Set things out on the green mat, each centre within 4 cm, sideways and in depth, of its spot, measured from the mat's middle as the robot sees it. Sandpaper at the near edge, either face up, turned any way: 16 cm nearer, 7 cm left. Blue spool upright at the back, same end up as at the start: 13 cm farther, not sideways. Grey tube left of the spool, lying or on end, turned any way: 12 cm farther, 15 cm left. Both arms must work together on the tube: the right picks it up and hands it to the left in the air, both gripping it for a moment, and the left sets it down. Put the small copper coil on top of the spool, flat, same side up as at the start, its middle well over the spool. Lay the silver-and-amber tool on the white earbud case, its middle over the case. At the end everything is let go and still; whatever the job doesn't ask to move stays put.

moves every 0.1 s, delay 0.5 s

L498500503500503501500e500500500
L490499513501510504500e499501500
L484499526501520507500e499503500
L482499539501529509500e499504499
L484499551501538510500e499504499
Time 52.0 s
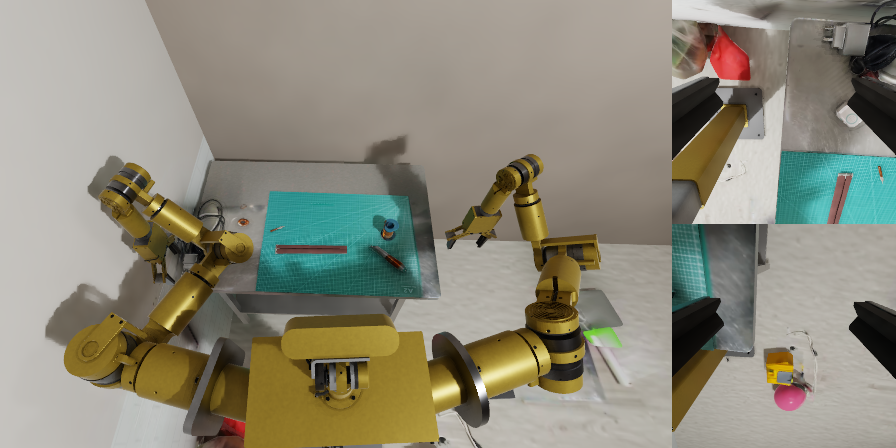C560 R614777389499600498600501506092e651724354 L376761361499600499496501600091e426710355

L491501563500545511500e499505499
L503506571499549511500e499507498
L519512575499553510500e499508497
L537520575498556508500e499508497
L554529568497557506500e498508497
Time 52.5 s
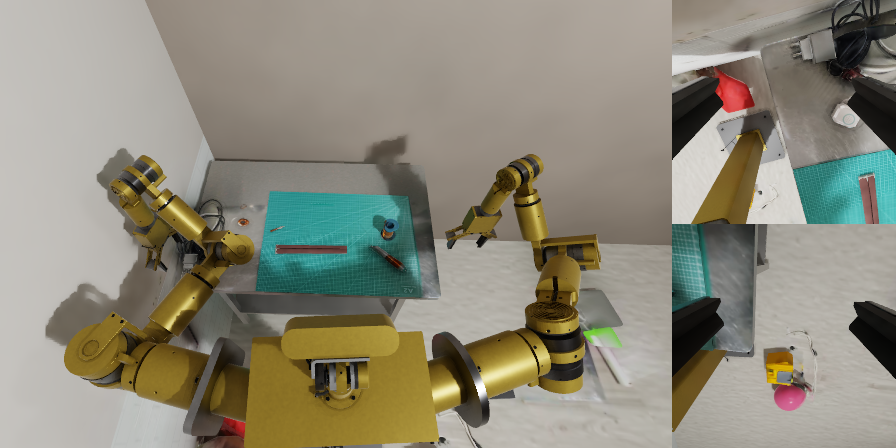C560 R614777389499600498600501506092e651724354 L370761375489599504535500594091e426712354

L567536555496556503500e498508497
L578543540496553500500e498508497
L583547524496549498500e499508497
L583548509496544496500e499507497
L577545495496538495500e499506497
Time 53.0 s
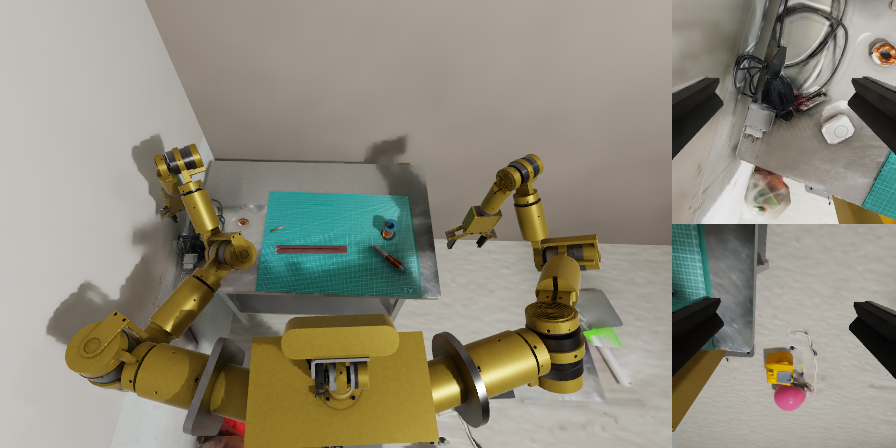C560 R614777389499600498600501506092e651724354 L380768415484597519597512519091e426716353

L566540487496532495500e499505498
L554533483496525494500e499503499
L538523485497517495500e499503499
L521513491499509498500e499502499
L505505497e499501500
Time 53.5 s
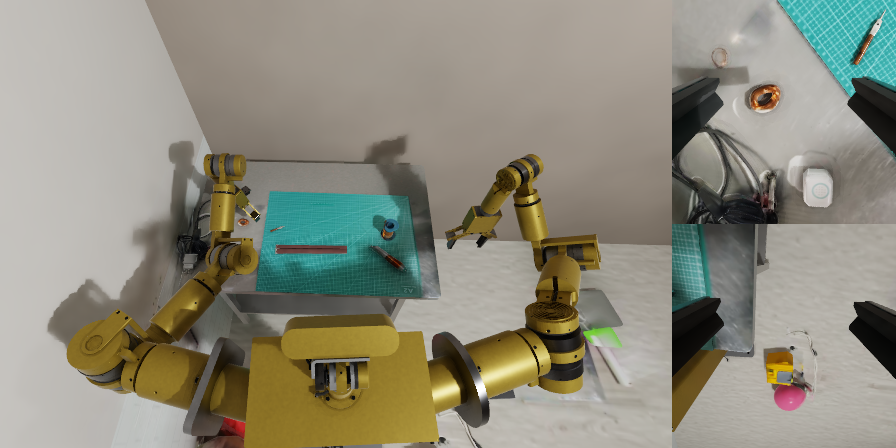C560 R614777389499600498600501506092e651724354 L423791431508598518571507430091e425720351

L499501501
L498500502
L498499502
L498499502
L498499502
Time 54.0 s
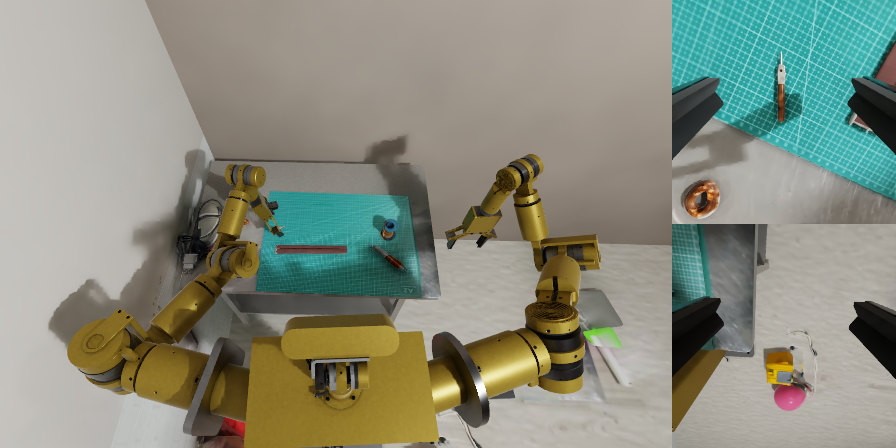C560 R614777389499600498600501506092e651724354 L446804425521597509541499409091e425722350

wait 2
L499503501500500500460
L499505502500500500460
L498507502499500500460
L498507502500500500467
L498505501500500500483
L499505500500500500494
L499504501
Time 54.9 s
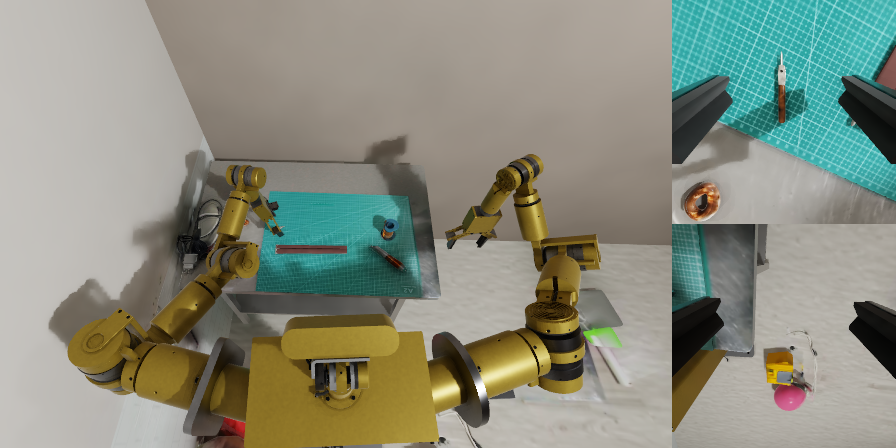C560 R614777389499600498600501506092e651724354 L446805426521597509541500409071e425722350

L500502500500500500472
L500501499500500500472
L500500500500500500485
L500501500500501500495
L500500500500500500495
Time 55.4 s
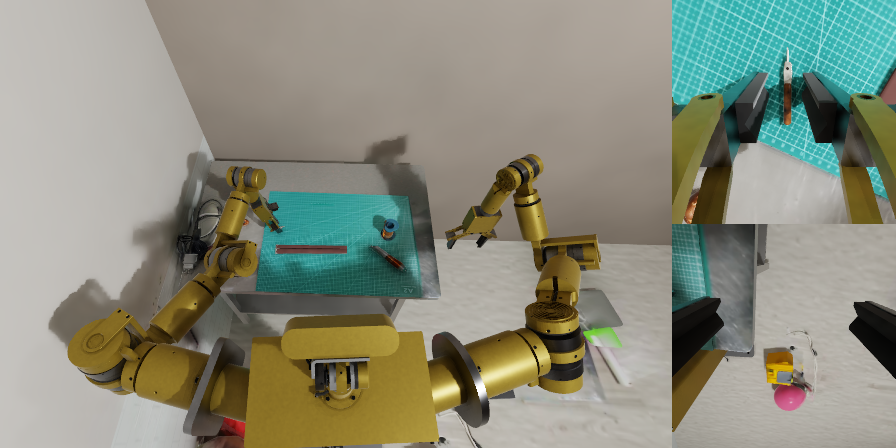C560 R614777389499600498600501506092e651724354 L445808427521597509541500409027e423722351

L500500500500500500495
L500494500
L499488500
L500486501
L501490501
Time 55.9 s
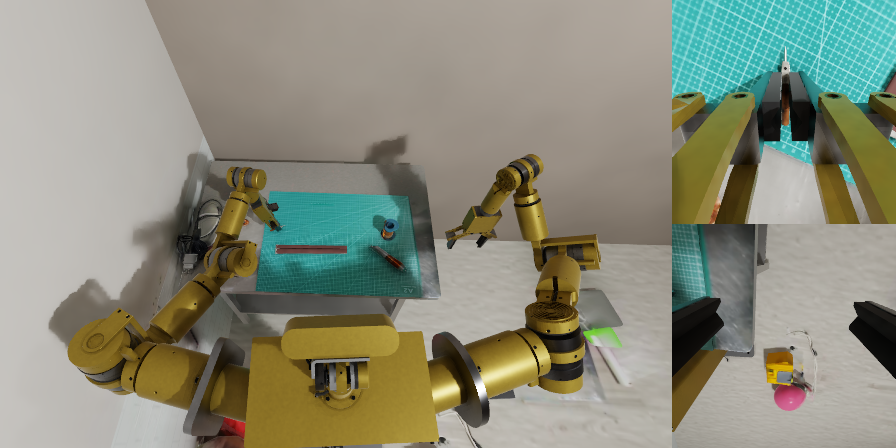C560 R614777389499600498600501506092e651724354 L445808427521597509541500409005e423722351

L501495501
Le495500502
Le495500502
L497500501
hold
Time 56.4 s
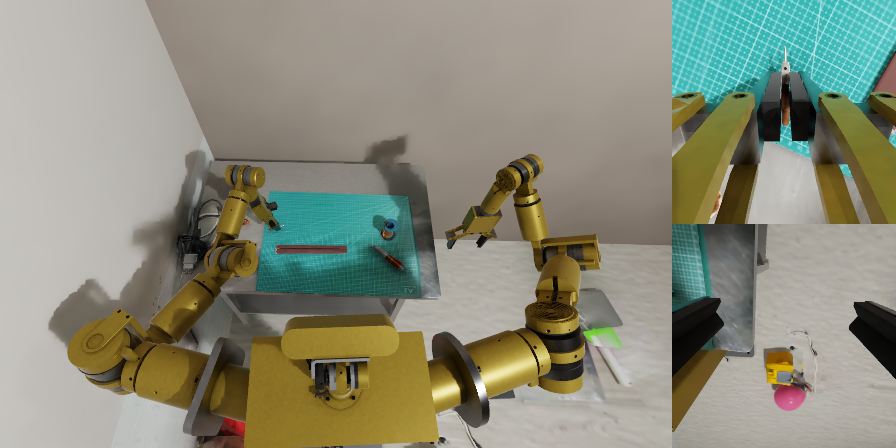C560 R614777389499600498600501506092e651724354 L444805426521597509541499409005e424722351

hold
hold
hold
hold
hold
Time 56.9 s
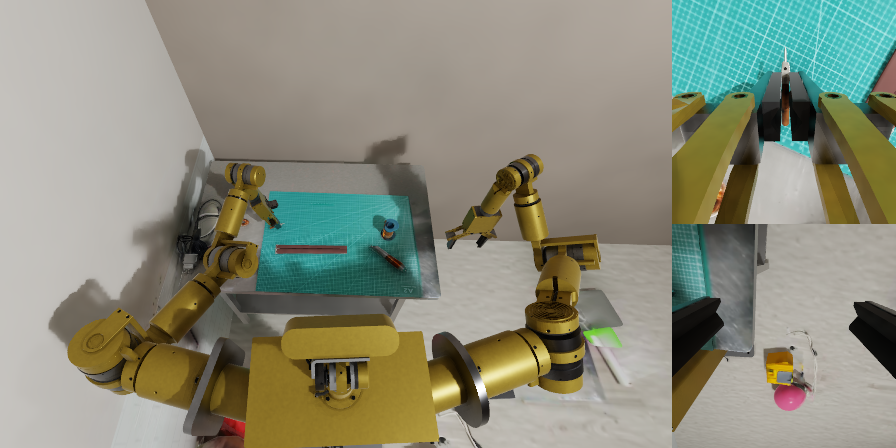C560 R614777389499600498600501506092e651724354 L445804427521597510541500409005e423721351

hold
L496500500499499500495e497500501
L487500499499496499495e492505501
L474500497499494498495e487513499
L463500494498492497495e481519497
L455500490498491497495e475523496
L451497487499491497495e471527493
L449496482500493498495e468528490
L451495477501496500495e466529487
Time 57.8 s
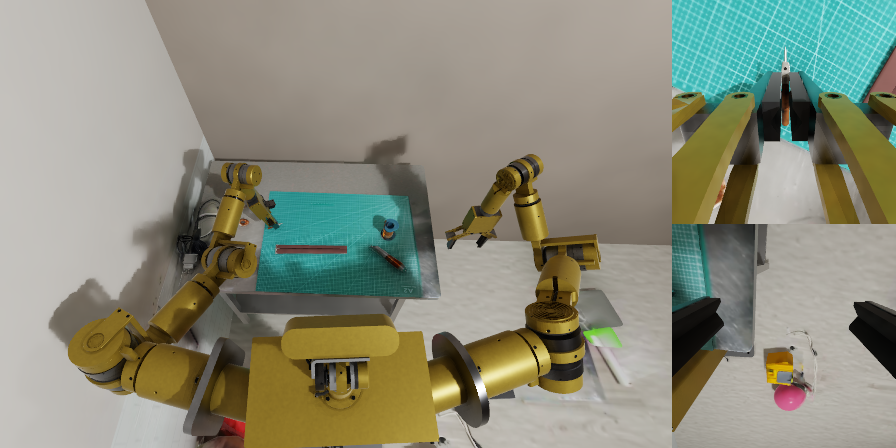C560 R614777389499600498600501506092e651724354 L440803426523597509545498411005e419724350

L453494472e465528485
L458493469502501502495e466524484
L463494467502504504495e468522483
L469496466501506504495e471518484
L475498470501506504495e476514486
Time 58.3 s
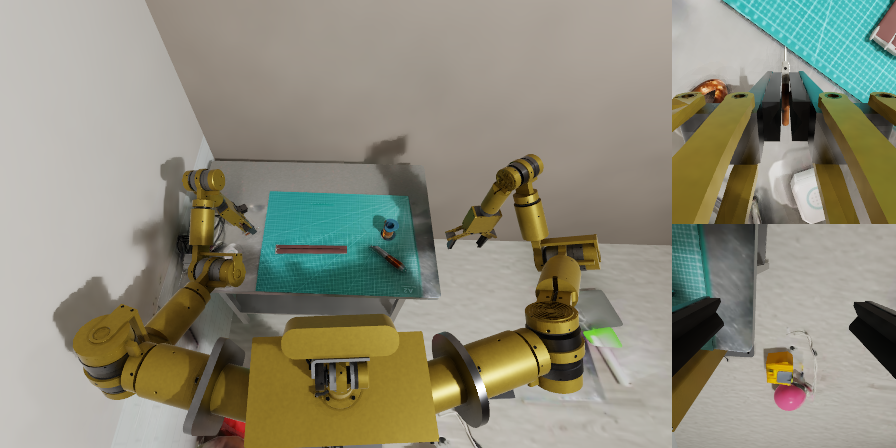C560 R614777389499600498600501506092e651724354 L420800418527596511555494417005e407735347

L481499476500504504495e482510489
L489500485500503503495e489505493
L496500495e496502497
hold
hold
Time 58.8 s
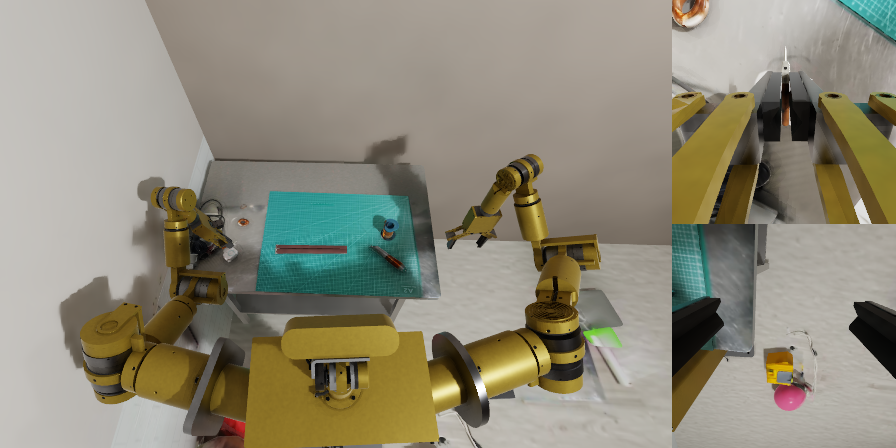C560 R614777389499600498600501506092e651724354 L402796400523597511550498413005e392746339

hold
hold
L503502502
L506503503
L505506502
